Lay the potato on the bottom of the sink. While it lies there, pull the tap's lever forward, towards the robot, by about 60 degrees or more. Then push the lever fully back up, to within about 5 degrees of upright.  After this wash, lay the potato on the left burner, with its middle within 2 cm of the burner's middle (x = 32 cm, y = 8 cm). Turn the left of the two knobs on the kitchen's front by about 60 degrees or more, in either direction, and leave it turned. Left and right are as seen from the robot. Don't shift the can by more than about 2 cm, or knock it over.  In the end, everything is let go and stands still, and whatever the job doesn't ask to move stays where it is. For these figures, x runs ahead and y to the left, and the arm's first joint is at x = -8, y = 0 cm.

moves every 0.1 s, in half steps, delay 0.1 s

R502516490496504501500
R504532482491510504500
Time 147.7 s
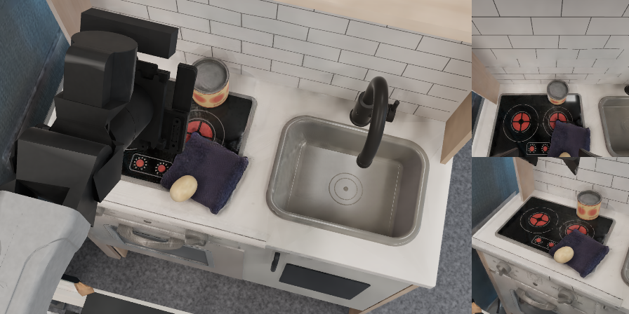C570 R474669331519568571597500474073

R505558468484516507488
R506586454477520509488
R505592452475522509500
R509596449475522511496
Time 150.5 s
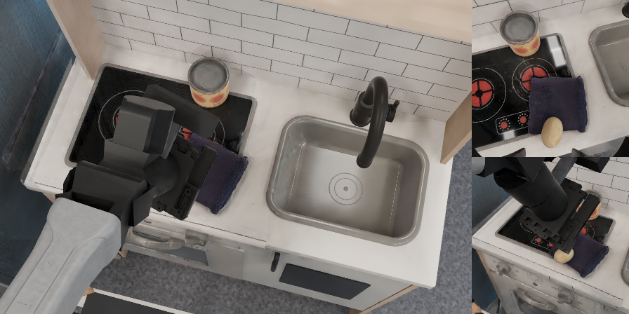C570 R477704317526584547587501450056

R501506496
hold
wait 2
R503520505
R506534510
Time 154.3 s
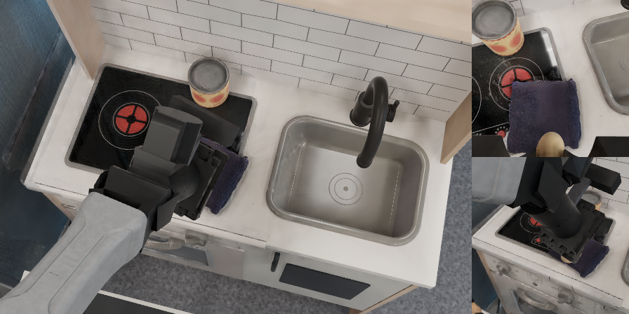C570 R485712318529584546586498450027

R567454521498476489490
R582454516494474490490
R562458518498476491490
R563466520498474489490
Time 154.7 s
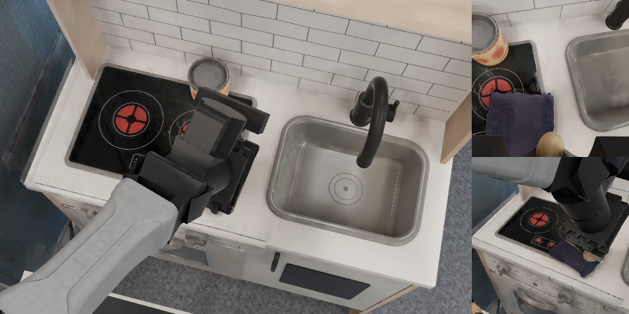C570 R496708318528585545590494456027

R570476518496472491490
R587480515492472490490
R566480515496478491490
R564490518498478491490
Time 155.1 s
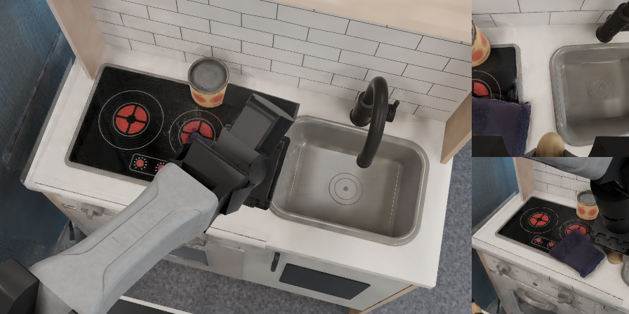C570 R508708318525587543593490466027

R567500519495476493490
R580512518494478492490
R560504515495482493490
R551514522500484492490
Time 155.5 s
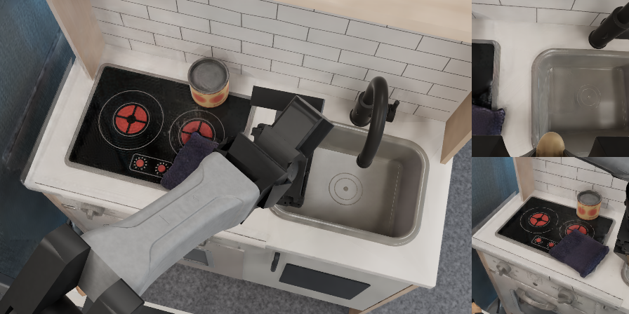C570 R518712318523589540596487475027

R553524530502484492490
R554530533502486492490
R551540530501490494490
R546536533504492491490
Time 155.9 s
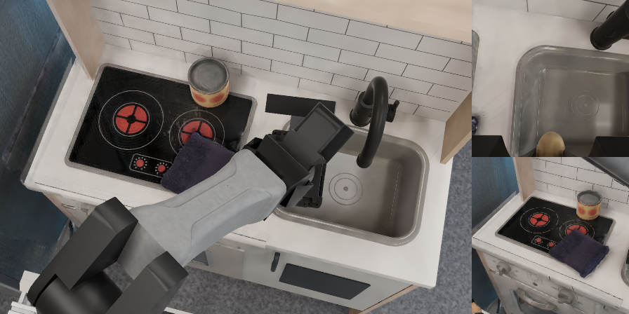C570 R524720320521589539597486481027

R540524533506494491490
R535520528506496493490
R531516525508498494490
R529514525508500494490
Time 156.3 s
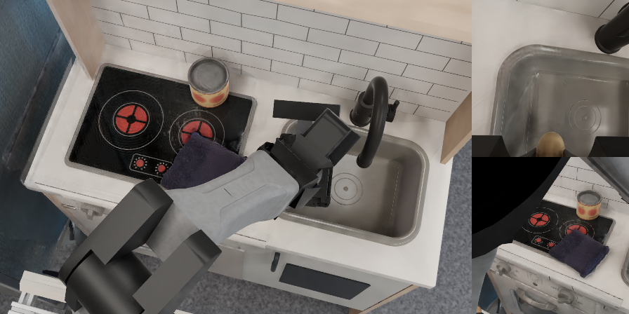C570 R529728322522588541597483484027

R524508520505500495490
R519508517
R519506517
R520504519505498495490
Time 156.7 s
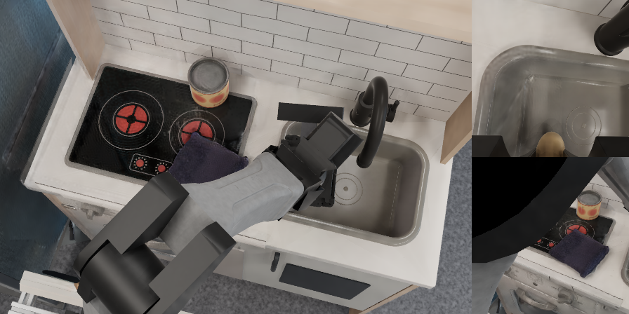C570 R531732324523588542597482483027

R522500519507498495490
R520500519507500495490
R517504516
R513502513
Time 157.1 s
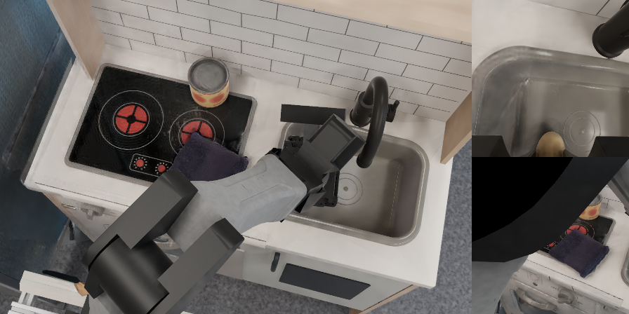C570 R533734325525587543597481483027

R510496512
R510496510
R510496510
R510496510
R510496510
R510494510
R506496510
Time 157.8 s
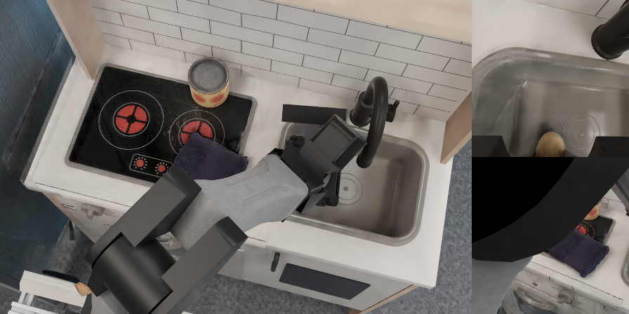C570 R533734326525586544597481483027

R505496507
R503496505
R502496502
R500496502
